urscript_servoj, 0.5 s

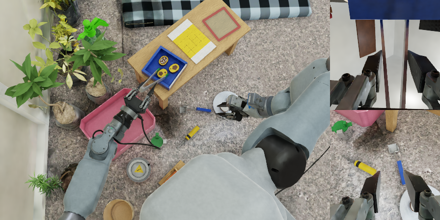R joints -107 -10 -11 112 55 30 12, 203 -353 190, 52 37 -77, 58 -82 -1, 32. L joints 31 -65 44 -76 140 23 -20, 429 -203 306, 24 -97 0, 97 24 -1, 32. Camera 96 18 1436, 19 -16 -97, -65 -76 0
servoj([-1.8642, -0.1813, -0.1913, 1.9468, 0.9630, 0.5204, 0.2181]) # right
rq_move(175) # right
servoj([0.5407, -1.1364, 0.7674, -1.3252, 2.4480, 0.3935, -0.3553]) # left
rq_move(175) # left

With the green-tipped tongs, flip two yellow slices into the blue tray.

rq_move(173) # right
servoj([0.5260, -1.1033, 0.7547, -1.4134, 2.4385, 0.3351, -0.3328]) # left
rq_move(180) # left
